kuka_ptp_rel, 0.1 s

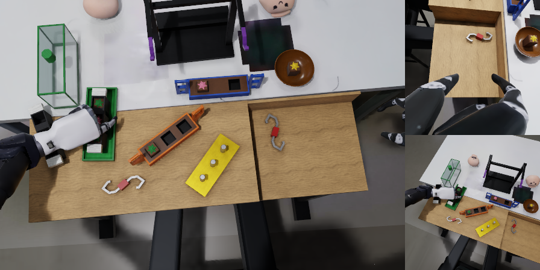R joints -58 -86 85 4 44 -11 5, 423 -398 170, 7 60 -80, 99 3 11, 46, tips -3 90 170, -5 153 186, -15 93 120, -33 96 122, -55 97 120. L joints -60 57 -91 33 70 -14 54, 509 269 56, 60 -9 -79, 1 -99 12, 70, tips -2 96 161, -2 188 162, 8 104 106, 27 105 107, 46 109 109. Camera 223 20 1014, 23 -2 -97, -7 -100 0

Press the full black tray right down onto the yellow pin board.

R: GRIP(51.4)
L: PTP_REL {A1 0.01, A2 0.01, A3 0.03, A4 -0.01, A5 -0.01, A6 -0.07, A7 -0.02}
L: GRIP(76.8)
